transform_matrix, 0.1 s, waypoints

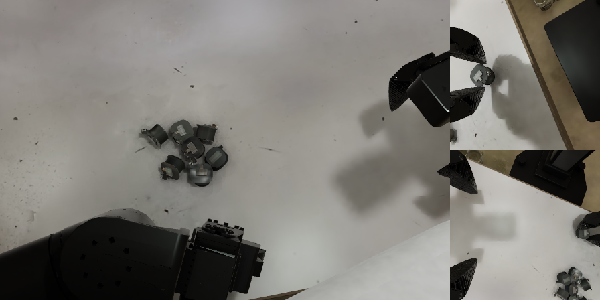R 335 -230 148, -9 24 -97, 94 35 0, 92. L 263 20 33, 22 -14 -97, 46 89 -3, 35. Camera 149 51 827, 31 -6 -95, -19 -98 0
right matrix: -0.336 0.938 -0.085 0.335 0.906 0.347 0.242 -0.230 0.257 0.004 -0.966 0.148; gripper: 0.092
left matrix: -0.862 0.458 0.217 0.263 0.437 0.888 -0.140 0.020 -0.256 -0.026 -0.966 0.033; gripper: 0.035

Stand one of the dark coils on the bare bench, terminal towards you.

right matrix: -0.338 0.937 -0.091 0.335 0.906 0.350 0.239 -0.230 0.256 -0.001 -0.967 0.147
left matrix: -0.863 0.458 0.214 0.261 0.437 0.888 -0.139 0.020 -0.254 -0.026 -0.967 0.025; gripper: 0.025
